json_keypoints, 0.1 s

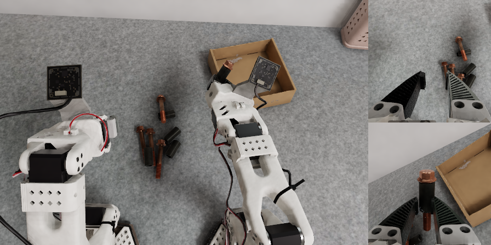R 265 -83 126, 85 13 -52, -13 -89 -44, 17. L 164 108 174, 62 0 -78, 7 -100 6, 25. Camera -2 -6 557, 40 -2 -92, 1 -100 2
{"right": {"points": [163.1, -98.8, 187.8, 267.1, -67.0, 133.9, 262.2, -99.8, 117.7]}, "left": {"points": [89.6, 108.2, 268.2, 165.7, 85.6, 175.5, 162.7, 130.3, 172.9]}}

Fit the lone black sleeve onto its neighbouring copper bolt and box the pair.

{"right": {"points": [192.4, -111.3, 184.7, 293.3, -94.1, 121.3, 288.2, -111.0, 111.8]}, "left": {"points": [102.1, 123.1, 257.0, 171.0, 107.6, 157.2, 163.6, 153.0, 155.6]}}
